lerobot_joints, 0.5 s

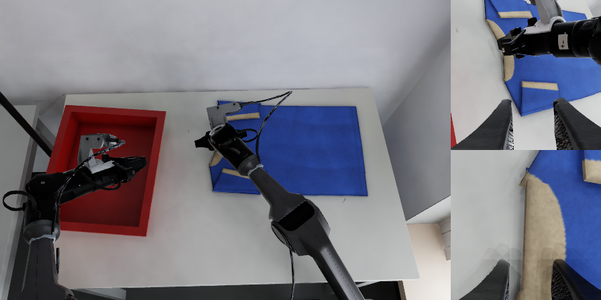R joints 36 153 -139 -11 58 27, 508 36 24, 41 11 -91, 24 -97 -1, 28. L joints 17 81 -55 -71 63 56, 350 216 230, 53 -66 -53, -31 -74 60, 28. Camera 12 17 1035, 42 0 -91, 0 -100 0
{"right_j1.pos": 35.5, "right_j2.pos": 153.1, "right_j3.pos": -138.6, "right_j4.pos": -11.1, "right_j5.pos": 57.6, "right_j6.pos": 26.5, "right_grip.pos": 30, "left_j1.pos": 16.7, "left_j2.pos": 81.0, "left_j3.pos": -55.2, "left_j4.pos": -71.1, "left_j5.pos": 62.5, "left_j6.pos": 56.2, "left_grip.pos": 29}

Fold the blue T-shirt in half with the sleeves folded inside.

{"right_j1.pos": 35.3, "right_j2.pos": 153.9, "right_j3.pos": -136.6, "right_j4.pos": -11.4, "right_j5.pos": 55.2, "right_j6.pos": 27.5, "right_grip.pos": 30, "left_j1.pos": 16.7, "left_j2.pos": 81.0, "left_j3.pos": -55.2, "left_j4.pos": -71.1, "left_j5.pos": 62.5, "left_j6.pos": 56.2, "left_grip.pos": 30}
